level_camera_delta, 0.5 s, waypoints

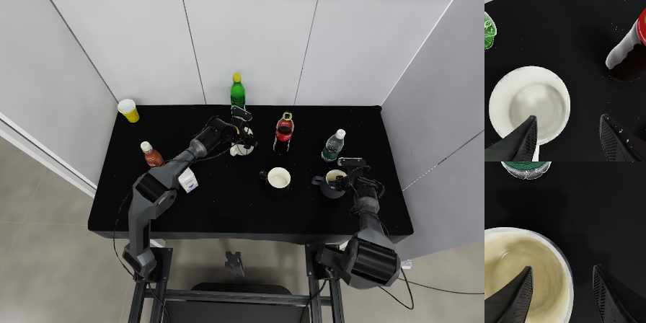R 363 906 391, 14 87 47, 99 -11 -8, 45. L -4 841 546, 36 83 41, 82 -8 -56, 48. Camera 977, -2 88 47, 100 2 0

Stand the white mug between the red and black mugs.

R495442479502499498501 L490526491493502508501
